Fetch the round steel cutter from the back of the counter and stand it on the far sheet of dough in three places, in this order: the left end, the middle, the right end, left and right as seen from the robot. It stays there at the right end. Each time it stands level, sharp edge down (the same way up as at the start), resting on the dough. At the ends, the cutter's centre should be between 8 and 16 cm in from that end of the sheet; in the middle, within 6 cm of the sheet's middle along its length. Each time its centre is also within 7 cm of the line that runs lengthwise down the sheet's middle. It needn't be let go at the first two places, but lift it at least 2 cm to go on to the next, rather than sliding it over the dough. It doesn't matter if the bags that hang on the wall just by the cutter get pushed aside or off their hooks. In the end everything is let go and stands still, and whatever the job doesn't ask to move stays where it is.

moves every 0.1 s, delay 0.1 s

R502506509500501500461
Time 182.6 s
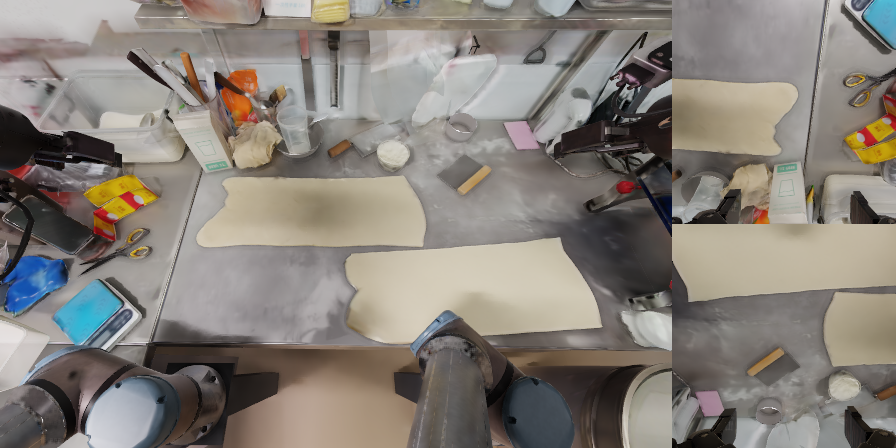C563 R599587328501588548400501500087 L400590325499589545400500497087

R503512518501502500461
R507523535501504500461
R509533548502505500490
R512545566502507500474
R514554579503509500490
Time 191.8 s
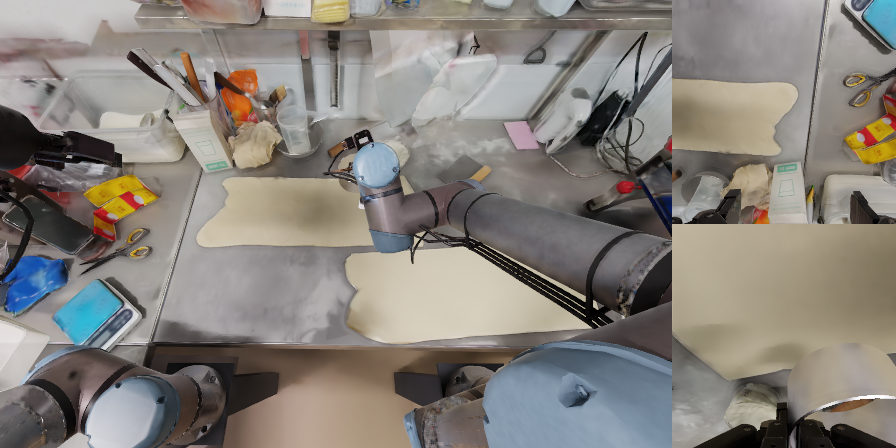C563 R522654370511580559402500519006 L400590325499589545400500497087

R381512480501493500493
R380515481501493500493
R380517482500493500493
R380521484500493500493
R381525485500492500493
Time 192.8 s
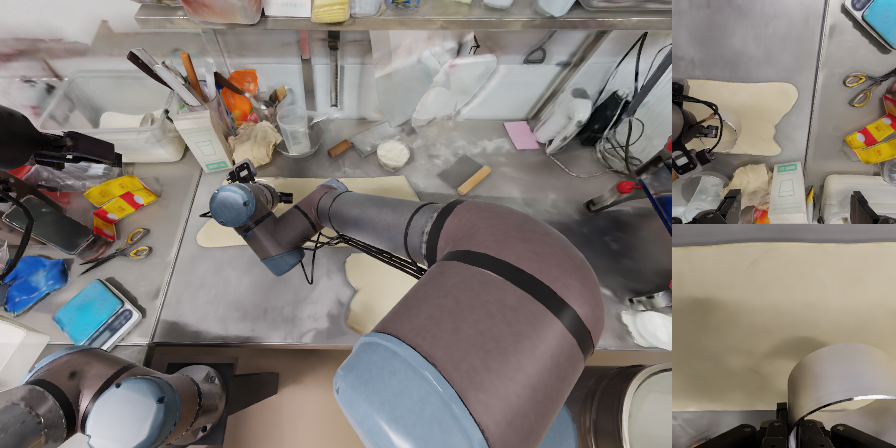C563 R454668360502580560400500503006 L400590325499589545400500497087

R455543497500497500493
R471534499
R482527500
R489519501
R493514501
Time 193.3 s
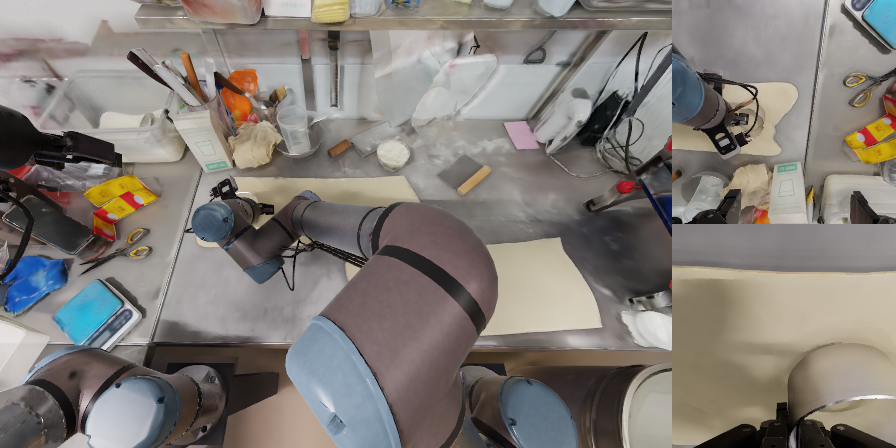C563 R441680358501580560400501500007 L400590325499589545400500497087

R496509501
R497507501
R497507500
R498506499
R498506499
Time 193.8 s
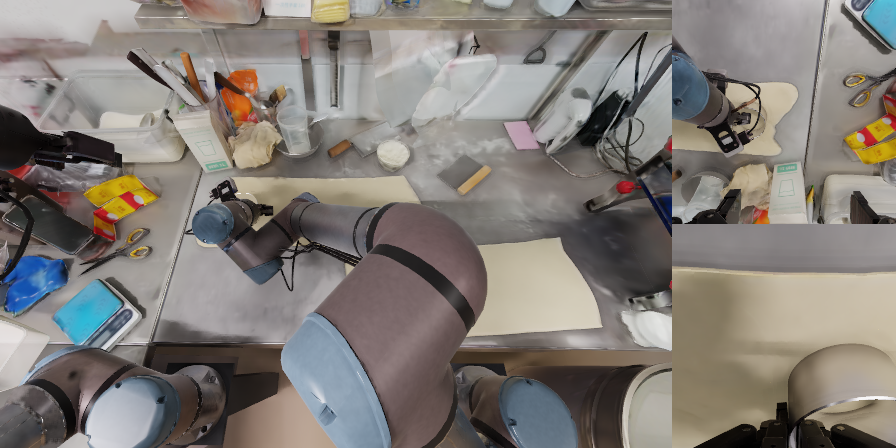C563 R440682359500580560400500500007 L400590325499589545400500497087

R498506499
R498506499
R498506499
R498506499
R498506499
R498506499
R498506499
R500497499
R503488500
R517476501
R531464503
R554461507
R572463508
R586472510
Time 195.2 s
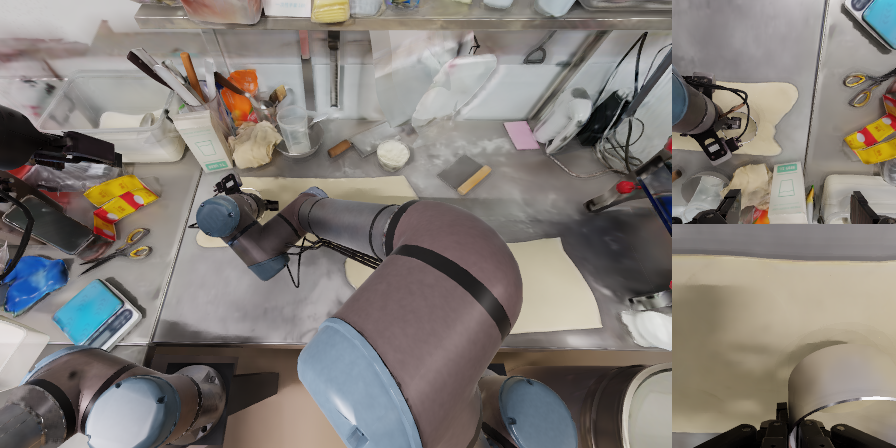C563 R447675359501580560400501500007 L400590325499589545400500497087

R596481511
R600494511
R602504511
R591516510
R580525508
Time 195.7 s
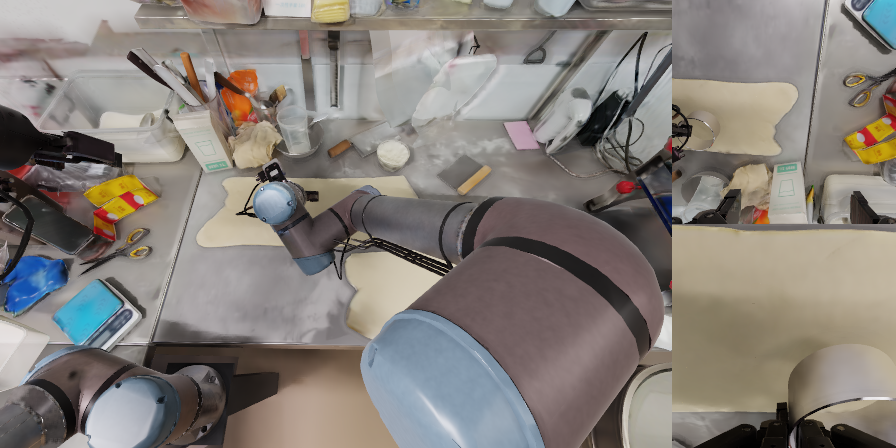C563 R475670363501580560400501500007 L400590325499589545400500497087

R558529506
R540530504
R523526502
R513525501
R506519500
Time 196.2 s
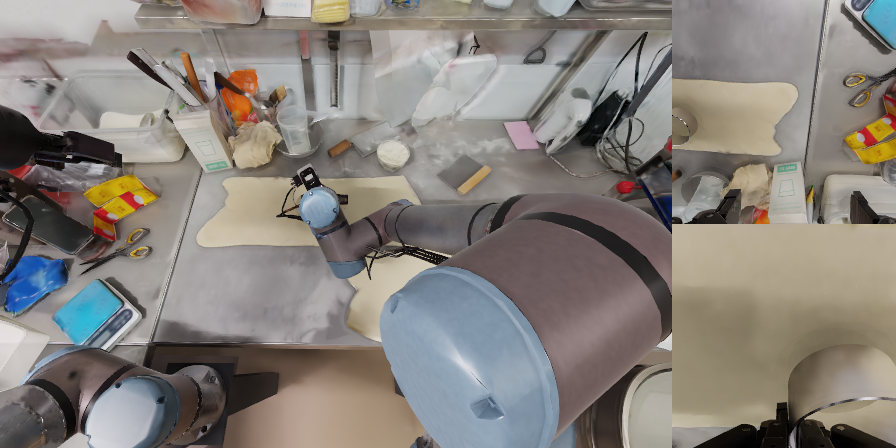C563 R492677365500580560400500500007 L400590325499589545400500497087

R503515500
R501511500
R500507500
R500505500
R500504500
